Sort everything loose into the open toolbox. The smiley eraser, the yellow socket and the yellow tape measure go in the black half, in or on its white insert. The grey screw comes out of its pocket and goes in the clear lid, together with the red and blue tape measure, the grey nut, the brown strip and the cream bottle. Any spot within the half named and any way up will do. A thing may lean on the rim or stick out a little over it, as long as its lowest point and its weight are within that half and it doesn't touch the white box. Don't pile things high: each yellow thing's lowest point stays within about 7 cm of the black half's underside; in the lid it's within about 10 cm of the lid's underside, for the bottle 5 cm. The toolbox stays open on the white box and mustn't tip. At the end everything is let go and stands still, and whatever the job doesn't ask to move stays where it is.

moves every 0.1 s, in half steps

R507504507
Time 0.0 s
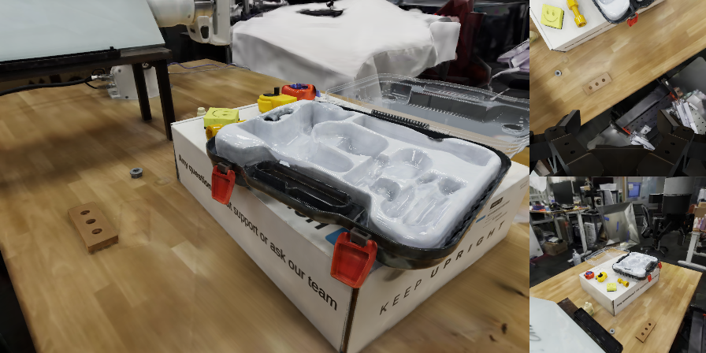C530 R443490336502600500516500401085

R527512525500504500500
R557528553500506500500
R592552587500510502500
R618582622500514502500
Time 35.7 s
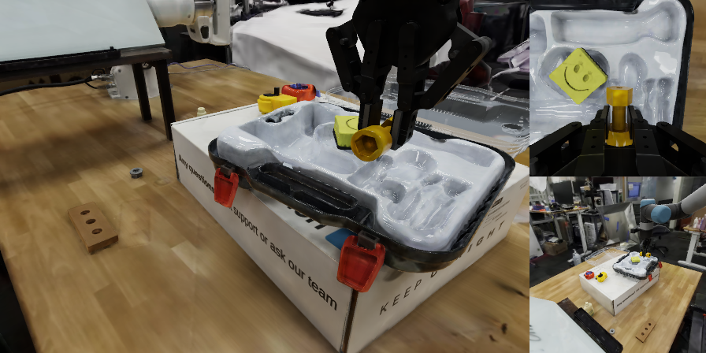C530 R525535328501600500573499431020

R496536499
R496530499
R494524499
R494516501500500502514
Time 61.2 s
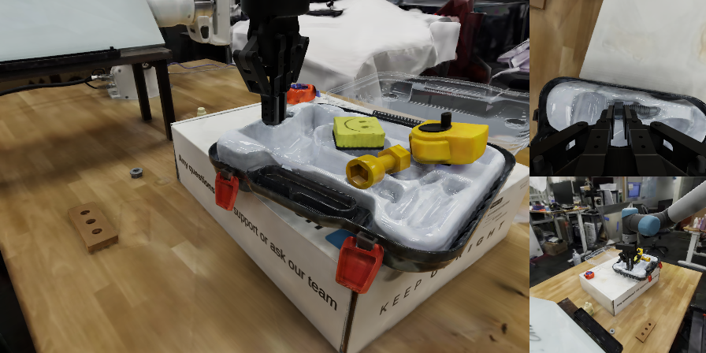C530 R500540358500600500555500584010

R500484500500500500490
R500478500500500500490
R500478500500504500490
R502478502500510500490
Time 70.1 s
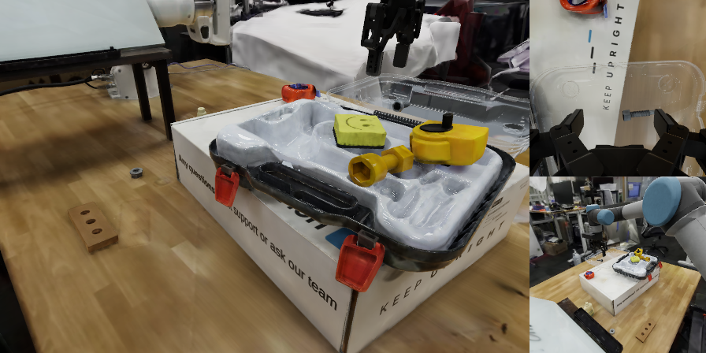C530 R545538401499600500572501569078

R312516606500530498500
R282518612500532498500
R304516593500530500500
R357510564502520500500
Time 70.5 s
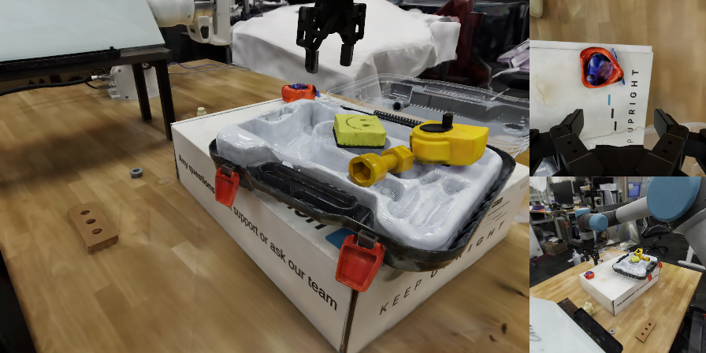C530 R522540413500600499580501560078

R412506537502514500500
R454502520502508500500
R479500509
R491500505
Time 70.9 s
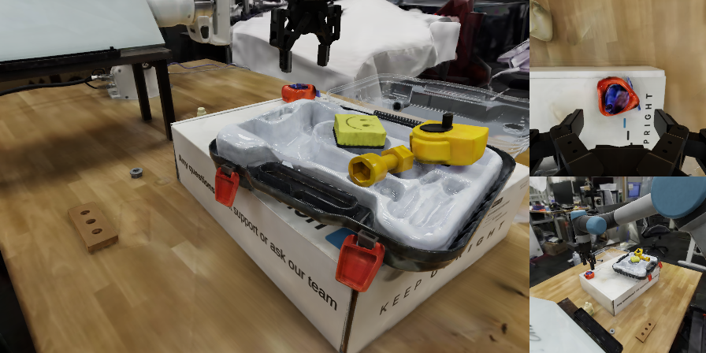C530 R514540417500600500582500557078

R496500502
hold
hold
hold
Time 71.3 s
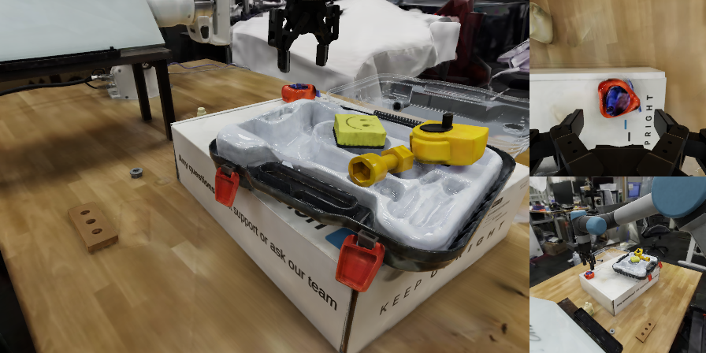C530 R514540417500600500583500556078

hold
R502512500500498500500
R500524498
R500536498498496500500
R500542496
R500550496
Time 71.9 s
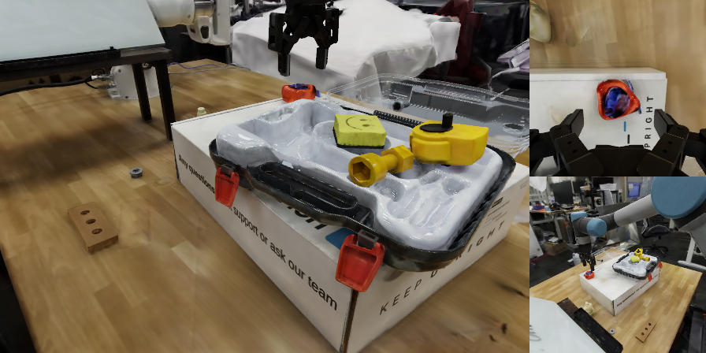C530 R514542417500600501582500557078

R500554498
R500558498
R500556498
R500552498
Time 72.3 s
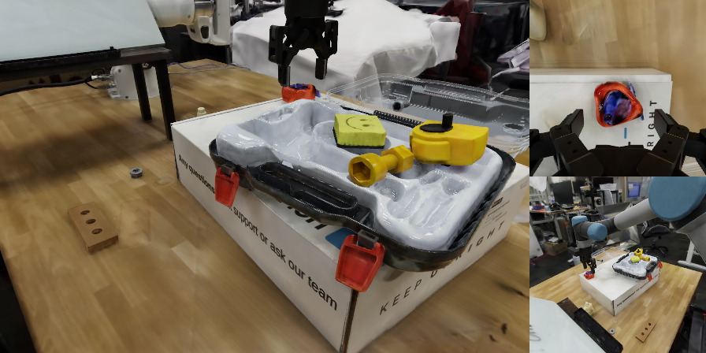C530 R514547417500600500582500558078

R498548498
R498538498
R498532496
R498524496
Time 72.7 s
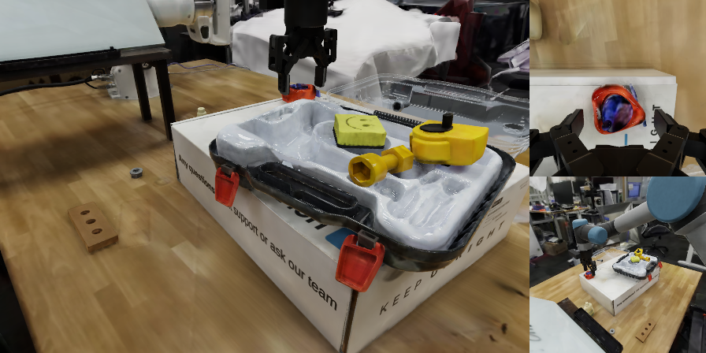C530 R514550417500600500582500558078

R500520496
R498516498498498500460
R498514500498498500460
R498512500498498500460
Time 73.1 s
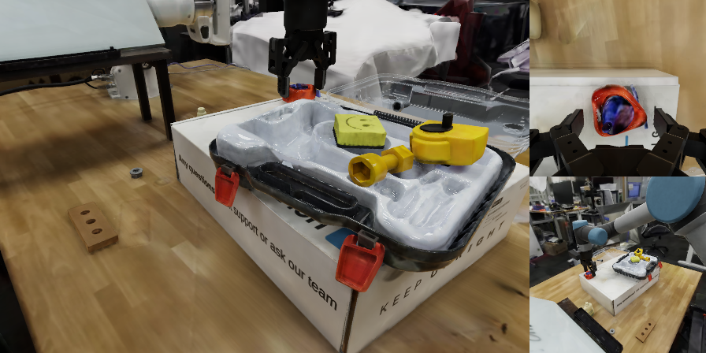C530 R514552417500600500582500558072

R498506500
R498502500500500500460
R498494498500500502460
R500482498500502502460
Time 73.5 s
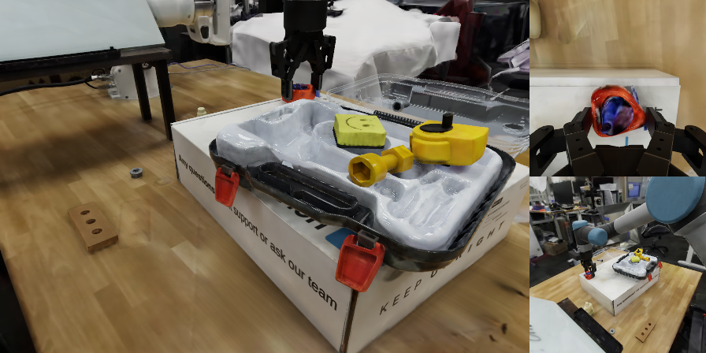C530 R514552417500600500581500558060

R501468496500502502460
R522448485500508500490
R545428472500516500490
R573412457500524498490
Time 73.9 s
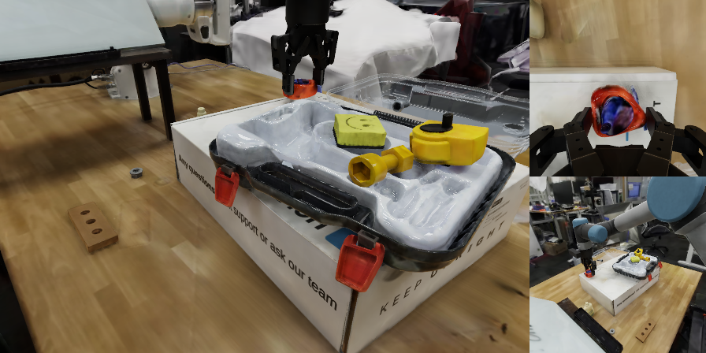C530 R514549416499600499582501557060

R596402444502532498490
R598406443502534498490
R592412446502532498490
R573430457502524500490
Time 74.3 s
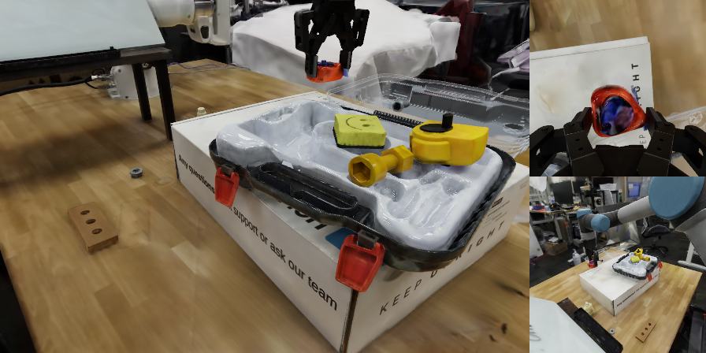C530 R525539410500600499589501545060

R554444467502518500490
R536460479502512500490
R523472487500508500490
R515480492
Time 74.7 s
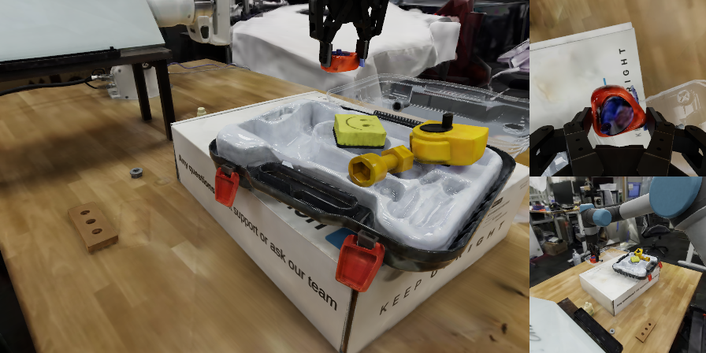C530 R530535407499600500592501540060

R509486495
R507490495
R505492495
R506494497
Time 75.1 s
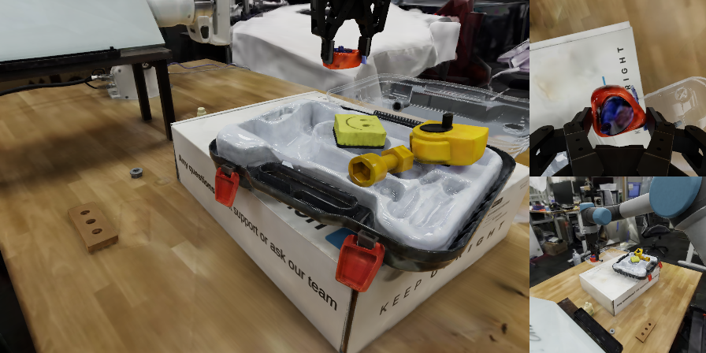C530 R531533406499600500592501539060

R504496498
R504496500
R502500500
hold
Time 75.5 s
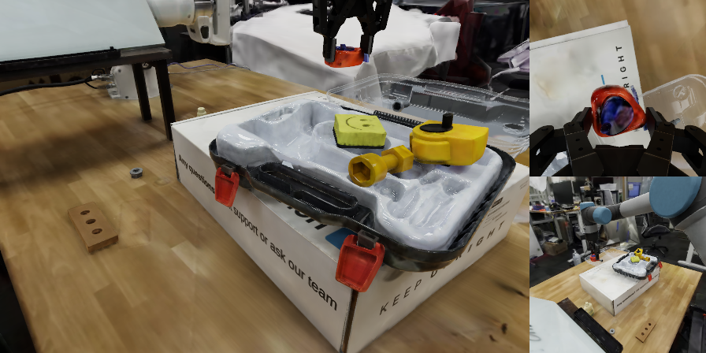C530 R531533406500600500592501539060

hold
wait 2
R544512480500508500490
R640532428500530500490
R729554368500552500490
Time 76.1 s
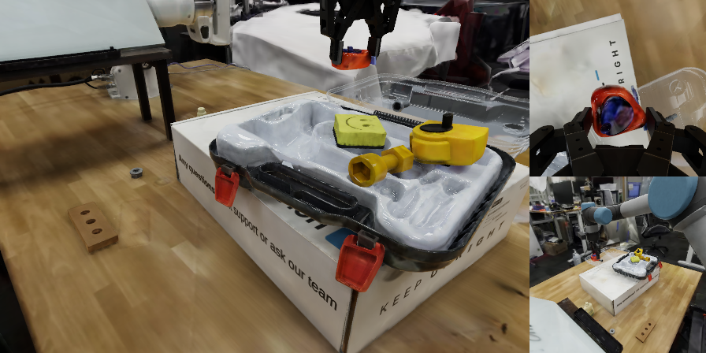C530 R537534403500600500594500535060

R710550377500548500490
R700550372500546500490
R635536406500532500490
R585524439500520500490
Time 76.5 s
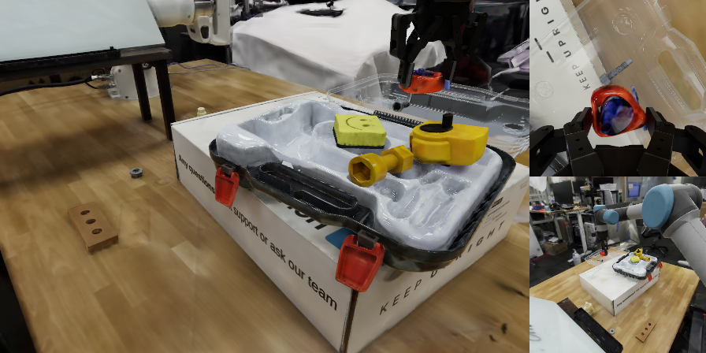C530 R560539390500600500598500518060

R546514464500512500490
R522508483
R509504493
R504502498
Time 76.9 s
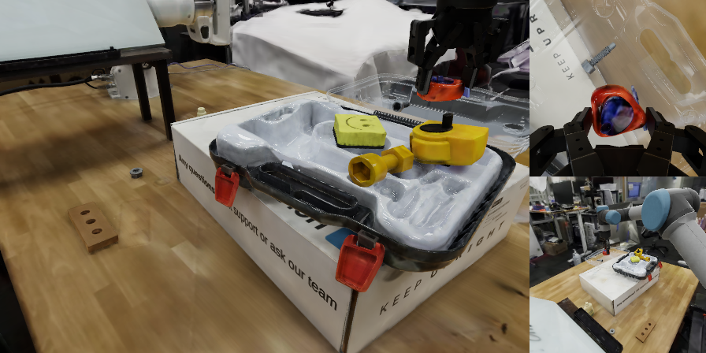C530 R566541386500600500599500513060

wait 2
R496500502
R496500502
R496500502
R496498502
R496498502
R496498502
R498498502
